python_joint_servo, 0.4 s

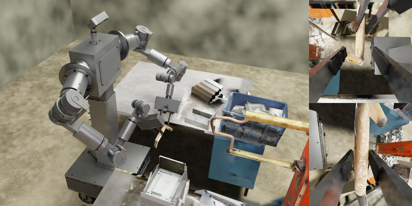R joints 135 -83 -132 -98 19 106 -33, 388 -64 144, 42 27 -87, 90 1 44, 28. L joints 21 74 -4 -96 -67 68 -7, 396 10 182, 0 -50 -87, -100 0 0, 51. Camera 864 -1474 1404, -28 78 -56, 94 34 0
right.servo_j([2.355, -1.455, -2.304, -1.719, 0.335, 1.851, -0.568])
right.gripper.move(0.028)
left.servo_j([0.373, 1.294, -0.075, -1.673, -1.165, 1.181, -0.126])
left.gripper.move(0.051)

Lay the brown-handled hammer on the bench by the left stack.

right.gripper.move(0.000)
left.servo_j([0.396, 1.317, -0.054, -1.629, -1.144, 1.150, -0.113])
